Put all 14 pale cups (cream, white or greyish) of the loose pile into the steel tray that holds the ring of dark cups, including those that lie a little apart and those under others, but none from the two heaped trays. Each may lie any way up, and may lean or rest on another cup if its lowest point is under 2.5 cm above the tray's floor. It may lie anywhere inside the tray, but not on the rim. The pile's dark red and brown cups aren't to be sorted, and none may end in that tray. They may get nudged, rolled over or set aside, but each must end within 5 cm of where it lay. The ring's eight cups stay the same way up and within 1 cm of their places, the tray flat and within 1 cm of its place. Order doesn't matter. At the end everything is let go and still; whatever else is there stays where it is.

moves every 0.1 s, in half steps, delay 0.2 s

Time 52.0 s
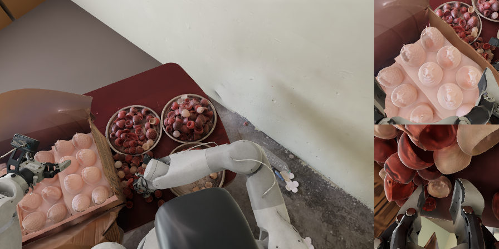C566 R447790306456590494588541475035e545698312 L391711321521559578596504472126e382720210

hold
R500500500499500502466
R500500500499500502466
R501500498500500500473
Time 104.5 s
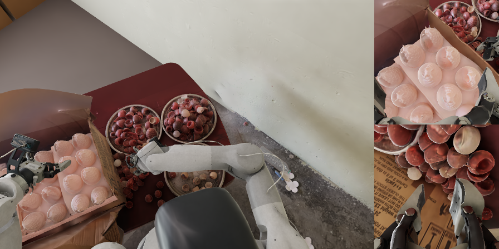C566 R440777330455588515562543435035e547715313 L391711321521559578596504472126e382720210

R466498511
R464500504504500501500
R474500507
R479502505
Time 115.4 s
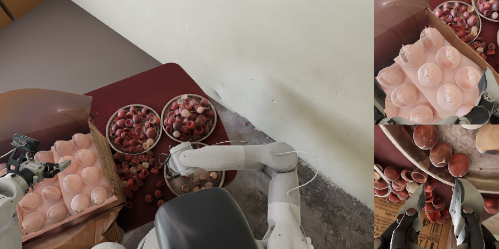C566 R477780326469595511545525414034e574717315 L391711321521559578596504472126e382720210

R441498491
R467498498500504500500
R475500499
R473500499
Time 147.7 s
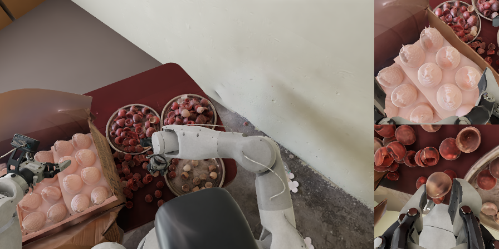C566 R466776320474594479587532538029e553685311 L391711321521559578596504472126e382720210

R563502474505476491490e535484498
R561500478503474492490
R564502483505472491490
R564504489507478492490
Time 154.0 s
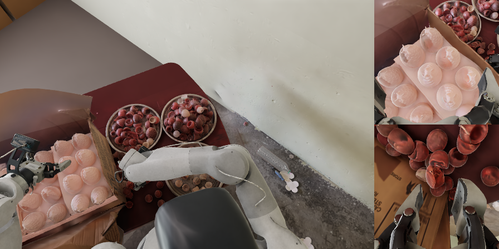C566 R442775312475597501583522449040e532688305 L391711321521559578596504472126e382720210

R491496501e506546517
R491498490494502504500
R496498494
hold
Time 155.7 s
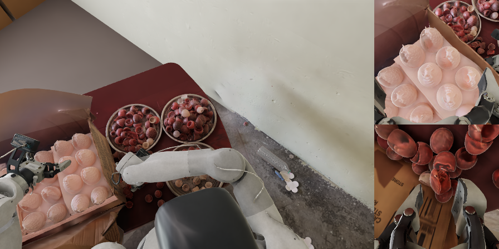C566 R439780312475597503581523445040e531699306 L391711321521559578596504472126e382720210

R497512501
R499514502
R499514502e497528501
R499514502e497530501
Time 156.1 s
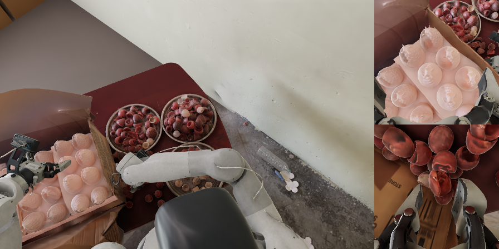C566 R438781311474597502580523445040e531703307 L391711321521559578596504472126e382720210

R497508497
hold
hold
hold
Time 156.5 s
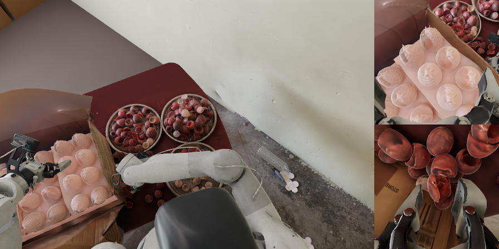C566 R438784311474597502580523445040e531706307 L391711321521559578596504472126e382720210

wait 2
R502500501501500498460
R502500501501500498460
R500500500498500499473
R499500497498500499482
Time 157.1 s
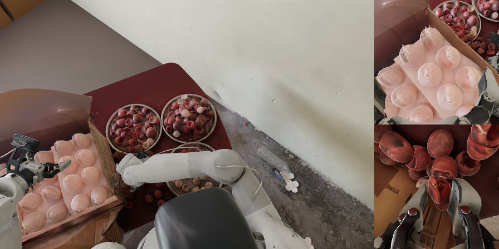C566 R438784312475597502580522445023e531706307 L391711321521559578596504472126e382720210

R499500497500500500482
R501500498500500500482
R507472498
R514446497
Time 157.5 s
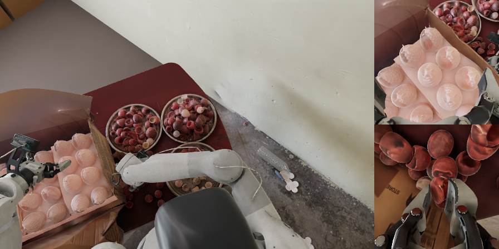C566 R438784312475597502580522445019e531706307 L391711321521559578596504472126e382720210

R508456503
R503482503
hold
Re503510503
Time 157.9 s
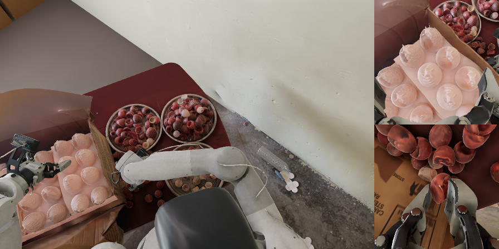C566 R439777311475597502580522445019e533702308 L391711321521559578596504472126e382720210

R501500504e503510503
hold
hold
hold
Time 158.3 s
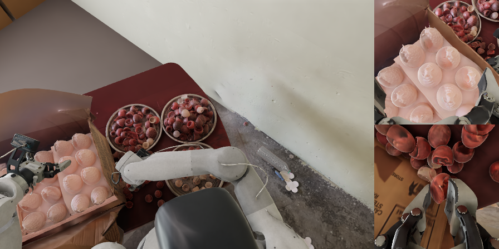C566 R439777311475597502580522445019e533703308 L391711321521559578596504472126e382720210

hold
hold
hold
hold
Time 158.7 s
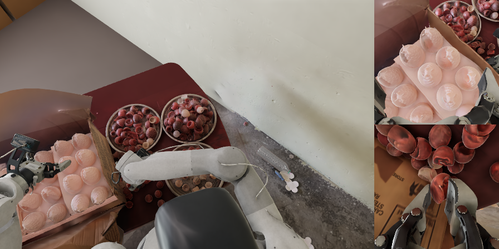C566 R439777311475597502580522445019e533703308 L391711321521559578596504472126e382720210

R519502477
R539504452
R530502458
R523514466e522524510
R522524470e520536509
R520528463
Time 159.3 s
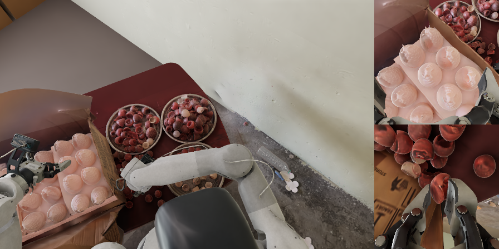C566 R445778305475597503580522445019e537703310 L391711321521559578596504472126e382720210

R508526479
R502528494
R501528498
R499522497e501528498
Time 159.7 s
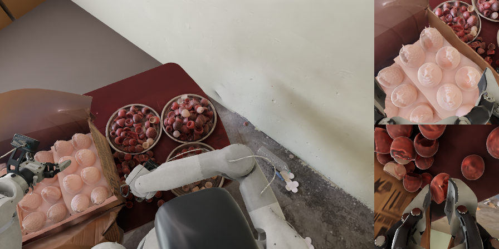C566 R447782301475597502580522445019e540709311 L391711321521559578596504472126e382720210

R498518499e501528498
R497514497
R498512499
R500512500
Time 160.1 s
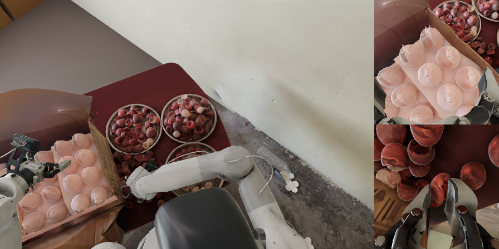C566 R447786301475597502581522445019e539713311 L391711321521559578596504472126e382720210

R501514498
R501512498
R501508498
R499504497
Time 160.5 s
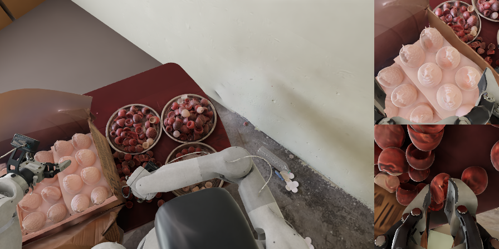C566 R447788301475597502580522445019e539714311 L391711321521559578596504472126e382720210

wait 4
R500502500500500500514
R500502500500500500512
R500502500500500500510
hold
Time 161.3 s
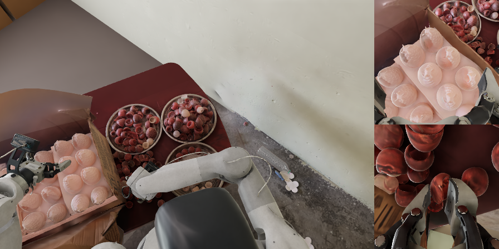C566 R447789301475597502580522445024e539714310 L391711321521559578596504472126e382720210

hold
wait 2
R504478499
R511456498
R506464500
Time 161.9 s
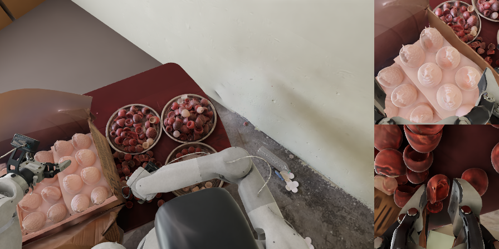C566 R447789301475597502580522445029e539714310 L391711321521559578596504472126e382720210

R502486501
hold
hold
hold
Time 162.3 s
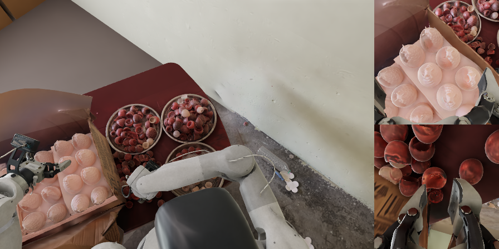C566 R448784300475597502580522445029e540712311 L391711321521559578596504472126e382720210

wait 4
R491482514491506501506
R480464525483512505506
R466466541478520507500
R462482539472522507500
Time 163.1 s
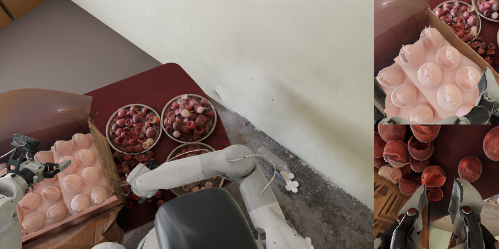C566 R447782301475597498579520442033e540712311 L391711321521559578596504472126e382720210

R475494527481514506500e489530494
R477496521485512505500e490534492
R473496516481514506500
R475496523479516505500
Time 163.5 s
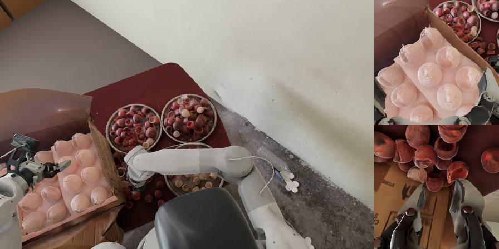C566 R442779308470595488571513431035e539714310 L391711321521559578596504472126e382720210

R484498513488508504500
R487498512490506503500
R485498507490506503500e487526489
R485498512490508503500e487530489
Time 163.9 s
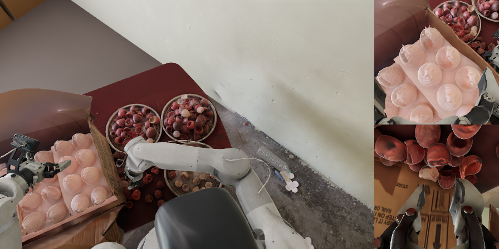C566 R438778312466592480565507424035e536717309 L391711321521559578596504472126e382720210

R485498505490506503500
R489498507493506502500
R491498507493506502500
R491498507493504502500
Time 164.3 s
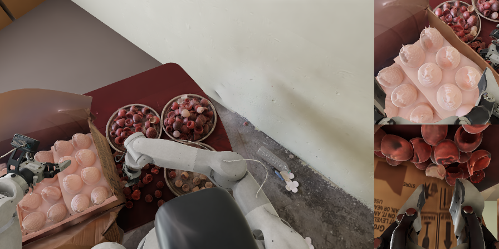C566 R436778314464590477561504421035e534720307 L391711321521559578596504472126e382720210

R492500505493504502500e489516490
R493500502495502502500e492516493
R494500498
hold
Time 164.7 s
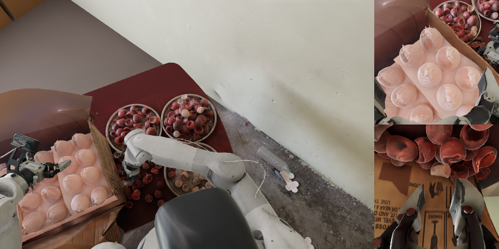C566 R434777315463589474559501419035e532721306 L391711321521559578596504472126e382720210

hold
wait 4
R494514493
R489526490
R488530485
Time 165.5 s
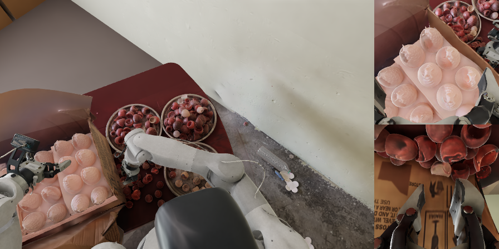C566 R434778315462589474559501419035e532722306 L391711321521559578596504472126e382720210

R491526490
R492522493
R496518494
R498514495
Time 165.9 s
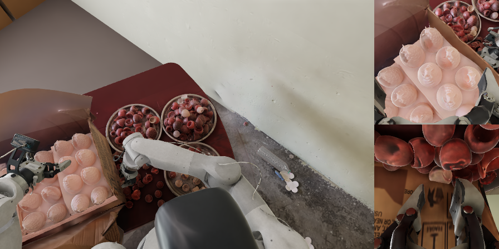C566 R431782313462588473559501419035e530724304 L391711321521559578596504472126e382720210

R497514497
R497514497
R496512494
R496510494
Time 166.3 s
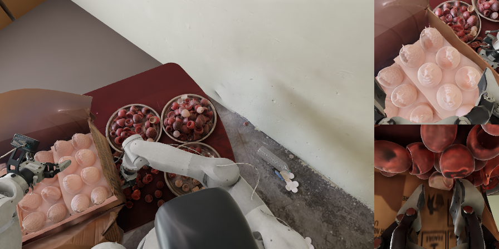C566 R431785312462589474559501419035e528725303 L391711321521559578596504472126e382720210

R496506494
R496502492
R496500492
R496500492
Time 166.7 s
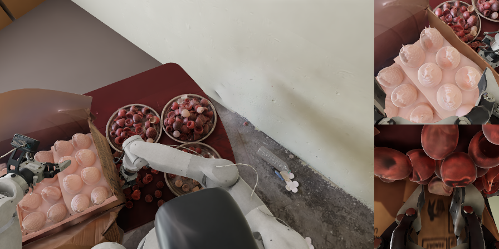C566 R430787313462589474559501419035e528726302 L391711321521559578596504472126e382720210

R496500492
R496500492
R496498494
R496498494
R496498494
R496498494
R496498494
R496498494
R496498494
R496498494500500500465
R496498494500500500465
R496496494497500501472
R496496494497500501472
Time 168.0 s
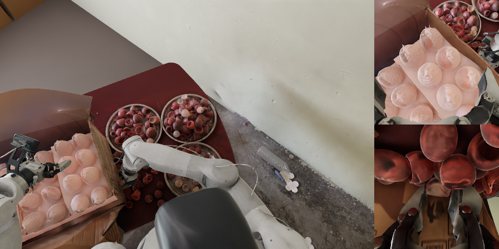C566 R431787313463589474559501419029e528726302 L391711321521559578596504472126e382720210

R496496494499500502472
R509458503
R524420515
R520438522
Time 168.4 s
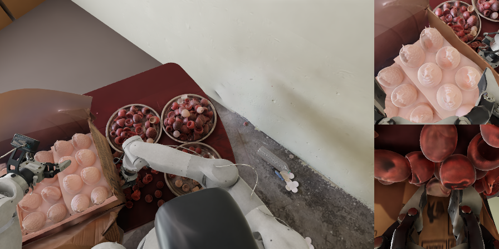C566 R431786312463589474559500419029e528726303 L391711321521559578596504472126e382720210

R511478517
R505500504
R504500506
R504500508
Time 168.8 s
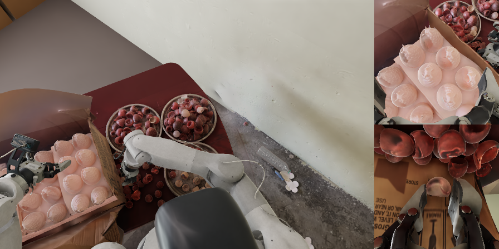C566 R433777313462588473559501419029e532723306 L391711321521559578596504472126e382720210

R504502506
R502500505
hold
hold
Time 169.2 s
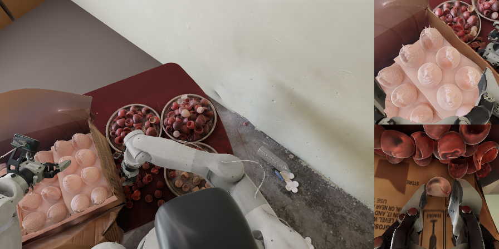C566 R433777314462589474559501419029e532722306 L391711321521559578596504472126e382720210

hold
hold
R529490502502492501490
R556480504506484502490
R555478507506486502490
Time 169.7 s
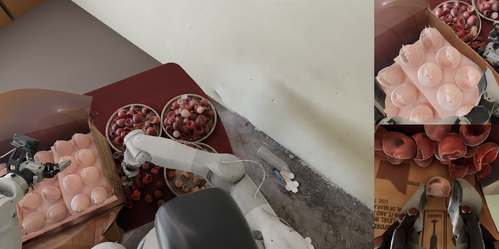C566 R434777314463589473560501420029e533722306 L391711321521559578596504472126e382720210

R556486497507482505490
R566494494509476505490
R565500498509478503490
R562500493509478503490e565476520
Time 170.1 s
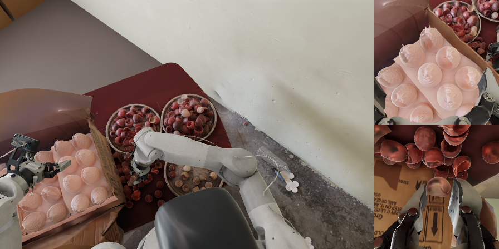C566 R446774315464589473569506428029e544722311 L391711321521559578596504472126e382720210

R569498493509476503490e571406526
R572502501511478500490
R578506507515478499490
R580506502513474500490
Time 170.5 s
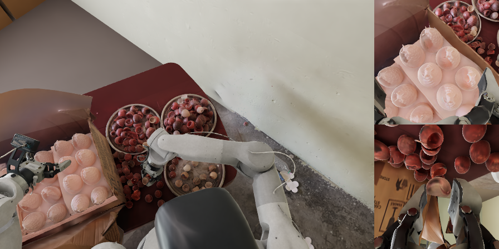C566 R458773313465589471579512440029e558713315 L391711321521559578596504472126e382720210

R573504499511478500490e543418492
R574504506511478498490
R577504505510476502490
R571502505508478501490
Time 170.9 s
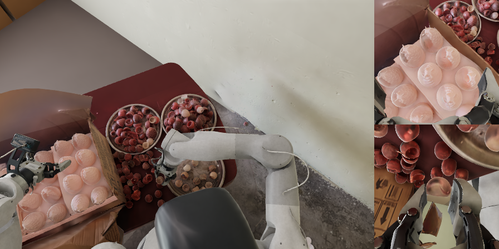C566 R472773313468591473588518455029e568696315 L391711321521559578596504472126e382720210

R566502511508478501490e543468486
R569502521509476503490
R566502524509480503490
R561502520506480502490e538476484
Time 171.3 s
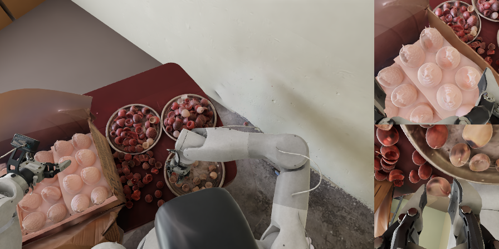C566 R486774316471592475594522473029e577689313 L391711321521559578596504472126e382720210

R562502523508476503490e528460481
R563502532510480502490
R564502528508480501490
R566500529508478501490
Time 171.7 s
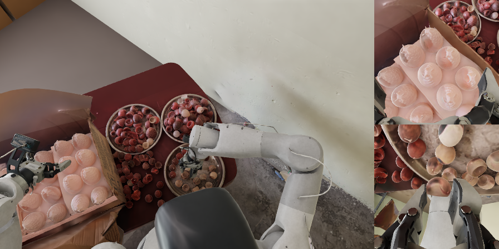C566 R498774321472593476596526489029e585685310 L391711321521559578596504472126e382720210

R562500527508480503490e520466480
R559516526509478503490e517478483
R561528525511476500490
R550530516506480500490
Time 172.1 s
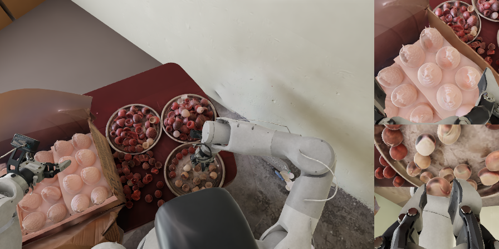C566 R510774327473594478596529506029e590681306 L391711321521559578596504472126e382720210

R521532506504488501490
R503534497502492501490
R497534490500494500490
R496528492500494500490
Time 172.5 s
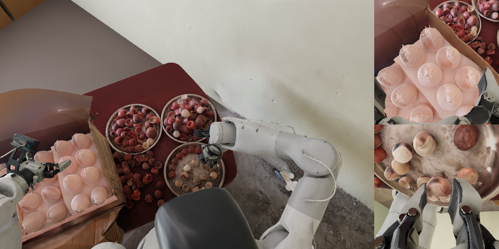C566 R517780330475595480594529519029e592681306 L391711321521559578596504472126e382720210

R498524495
R497520497502496501490e502518507
R499516497e502516505
R496512494
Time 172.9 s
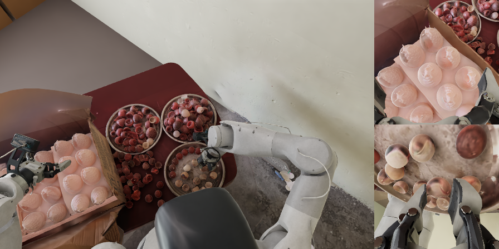C566 R516785329475595479593529523029e591684307 L391711321521559578596504472126e382720210

R496512494
R496514494500496500490
R498512495
R499506497
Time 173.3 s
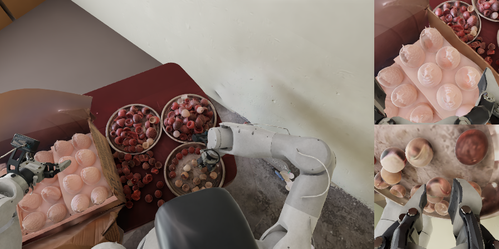C566 R516787329475595480593529524029e591686308 L391711321521559578596504472126e382720210

hold
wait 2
R500502500500500500514
R500502500500500500507
R500502500500500500505
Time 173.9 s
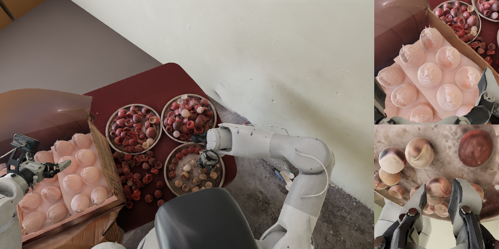C566 R515788328475595479592529525030e590686308 L391711321521559578596504472126e382720210

hold
hold
hold
R490468503501506498500
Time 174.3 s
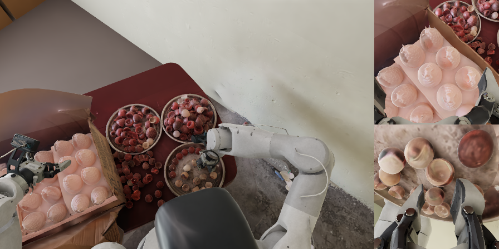C566 R515788328475595479592529525036e590686308 L391711321521559578596504472126e382720210

R479434505499514496500
R449442500499520496500
R431474492499524496500
R433494484498522495500e462512516
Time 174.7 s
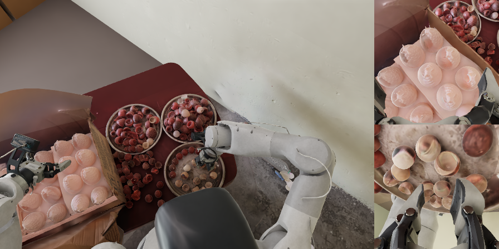C566 R512781329476595481595527517036e589684308 L391711321521559578596504472126e382720210

R433494484498522495500
R428494487498526495500
R433494486497522497500
R433496486497522497500e438492507
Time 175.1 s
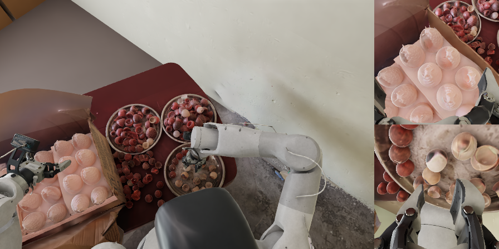C566 R499779327477596484597523499036e581685311 L391711321521559578596504472126e382720210

R428496487498526495500e427480501
R439496493501522492500
R439496493500524494500
R431494490498526495500
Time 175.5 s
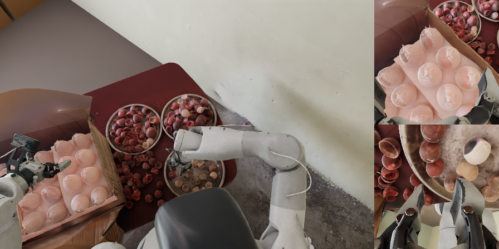C566 R485778324478597486596520481036e569685312 L391711321521559578596504472126e382720210

R435496487498522495500e413464477
R435494491500522494500e407458468
R439496499503526491500
R439496497502524494500
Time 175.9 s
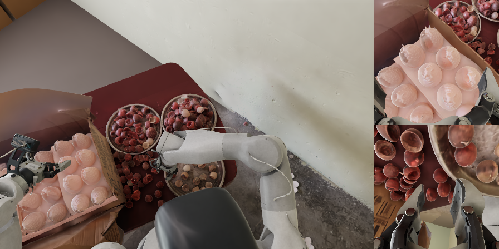C566 R472778320479597487592515464036e554682310 L391711321521559578596504472126e382720210

R438496494500524494500
R436494496498526493500
R438496494499522496500
R464498500501512496500e480530503
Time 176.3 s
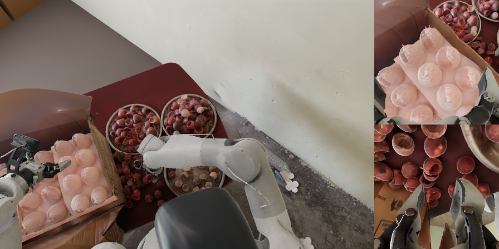C566 R459777319482598490584510447036e539680305 L391711321521559578596504472126e382720210

R472498500501510496500e493540512
R464496489496512501500
R462496486496512501500
R468498482493510502500e504582523
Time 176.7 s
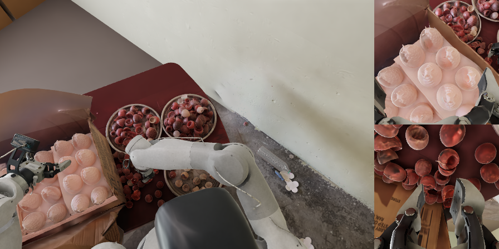C566 R452777319485599495579508439036e532686304 L391711321521559578596504472126e382720210

R473498481492508504500
R477498487495506502500
R483498494
R484498492497504501500
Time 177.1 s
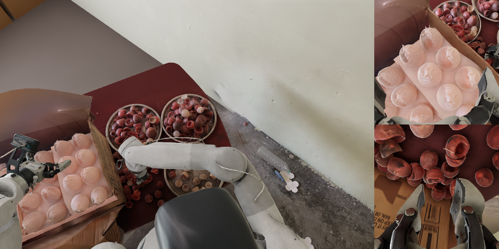C566 R447776318485599494575507434036e532698307 L391711321521559578596504472126e382720210

R487498495498506499500e492534499
R486498493e491538497
R484498490
R492498493
